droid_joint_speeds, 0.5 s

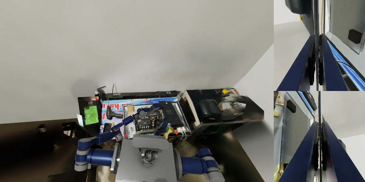R joints -108 107 45 -108 -95 69 -4, 423 -218 159, 85 -47 -21, 3 -36 93, 2. L joints -122 -115 139 -54 -34 27 124, 556 -203 159, 39 -85 -36, -5 37 -93, 3. Camera -90 54 1206, 64 4 -77, 7 -100 1

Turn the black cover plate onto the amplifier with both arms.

[-0.18, -0.42, -0.11, -0.43, 0.34, -0.32, -0.25, 1.00, 0.55, 0.16, -0.04, -0.84, 0.75, 0.33, -0.58, 1.00]
